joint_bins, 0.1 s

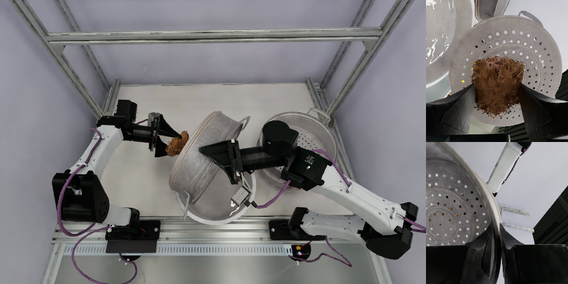R joints 57 57 65 -18 -38 -108, 117 20 425, -10 99 -13, -21 11 97, 9. L joints -4 82 65 -55 71 -42, 234 124 268, 5 -95 -31, 41 -27 87, 64. Camera -165 -16 953, 51 2 -86, 1 -100 -2

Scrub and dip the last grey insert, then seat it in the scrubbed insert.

128 128 128 128 128 128 0 128 128 128 129 128 127 73
